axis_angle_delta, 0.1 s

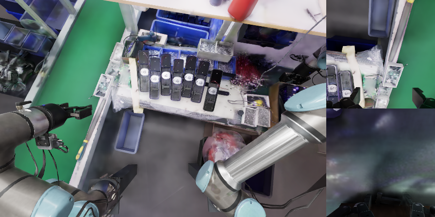R 594 -767 16, -29 6 -95, -19 -98 0, 56. L 402 323 277, 48 -5 -88, 10 100 0, 87. Camera 264 6 767, 25 -1 -97, -2 -100 1

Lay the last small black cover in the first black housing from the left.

right position: -0.1 0.0 -0.2; rotation: 0.30 0.28 -0.91 0.2; gripper: 5.6
left position: 0.0 0.0 0.0; gripper: 8.7
